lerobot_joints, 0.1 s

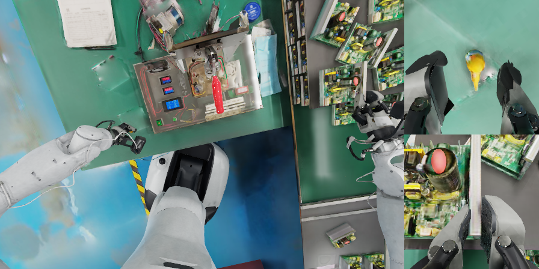R joints 5 -26 -25 -67 -3 -22 1, 610 -400 278, 78 40 -49, 45 -89 0, 8. L joints 66 -20 -26 -103 89 -44 -21, 225 343 41, -2 -13 -99, -97 23 -1, 42. Camera 465 53 777, -21 -5 -98, 28 -96 -1
{"right_j1.pos": 4.6, "right_j2.pos": -26.4, "right_j3.pos": -24.8, "right_j4.pos": -67.4, "right_j5.pos": -2.7, "right_j6.pos": -21.6, "right_j7.pos": 1.3, "right_grip.pos": 7, "left_j1.pos": 66.2, "left_j2.pos": -20.5, "left_j3.pos": -26.0, "left_j4.pos": -102.8, "left_j5.pos": 89.1, "left_j6.pos": -44.3, "left_j7.pos": -20.7, "left_grip.pos": 35}

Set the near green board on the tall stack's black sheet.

{"right_j1.pos": 1.6, "right_j2.pos": -28.6, "right_j3.pos": -25.5, "right_j4.pos": -64.3, "right_j5.pos": -3.0, "right_j6.pos": -22.2, "right_j7.pos": -1.5, "right_grip.pos": 0, "left_j1.pos": 66.4, "left_j2.pos": -24.3, "left_j3.pos": -24.5, "left_j4.pos": -98.6, "left_j5.pos": 92.2, "left_j6.pos": -43.4, "left_j7.pos": -20.9, "left_grip.pos": 30}
